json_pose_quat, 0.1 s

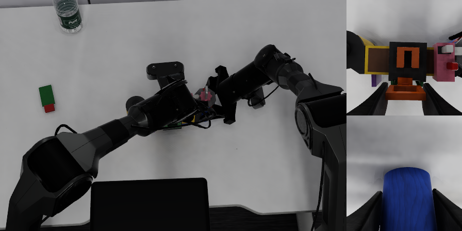R 380 -89 30, -3 61 -79, -100 -6 0, 49. L 330 -5 112, 37 4 -93, 6 -100 -2, 33. Camera -193 17 1144, 45 -2 -89, -5 -100 0
{"right": {"position": [0.380, -0.089, 0.030], "rotation": [0.223, -0.687, 0.650, 0.236], "gripper": 0.049}, "left": {"position": [0.330, -0.005, 0.112], "rotation": [0.015, -0.982, -0.030, -0.188], "gripper": 0.033}}

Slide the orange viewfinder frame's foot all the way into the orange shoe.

{"right": {"gripper": 0.037}, "left": {"position": [0.335, -0.008, 0.114], "rotation": [0.008, -0.981, -0.028, -0.193], "gripper": 0.022}}
